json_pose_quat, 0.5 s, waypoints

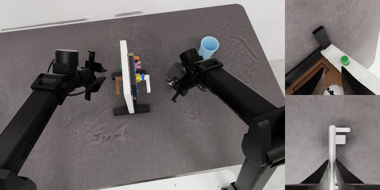R 425 -192 35, 18 18 -97, 70 -71 0, 9. L 484 98 131, 44 -50 -75, 72 -31 63, 26. Camera 149 -6 747, 35 -4 -94, -14 -99 -1
{"right": {"position": [0.425, -0.192, 0.035], "rotation": [0.048, -0.918, -0.375, -0.120], "gripper": 0.009}, "left": {"position": [0.484, 0.098, 0.131], "rotation": [0.348, 0.806, 0.474, 0.068], "gripper": 0.026}}

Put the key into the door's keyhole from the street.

{"right": {"position": [0.323, -0.142, 0.056], "rotation": [0.242, -0.710, -0.638, -0.173], "gripper": 0.000}, "left": {"position": [0.431, 0.094, 0.149], "rotation": [0.284, 0.923, 0.087, 0.244], "gripper": 0.025}}
